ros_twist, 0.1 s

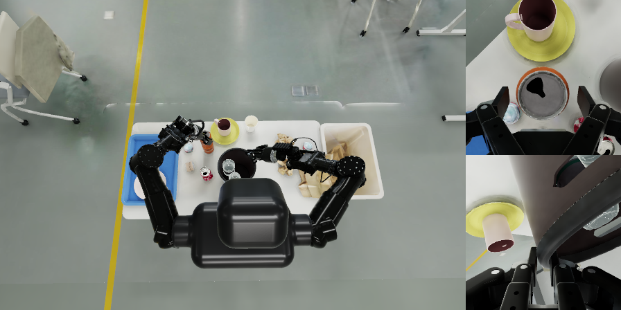R 372 -51 246, 30 70 -64, -70 62 36, 16. L 475 174 228, 27 -26 -93, -70 -72 0, 81. Camera 11 32 1375, 29 0 -96, -1 -100 0

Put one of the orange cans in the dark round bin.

right_twist: {linear: {x: 0.000, y: 0.000, z: 0.000}, angular: {x: 0.00, y: 0.00, z: 0.00}}
right_gripper: {position: 0.011}
left_twist: {linear: {x: 0.006, y: -0.002, z: 0.012}, angular: {x: 0.00, y: 0.00, z: 0.00}}
left_gripper: {position: 0.075}
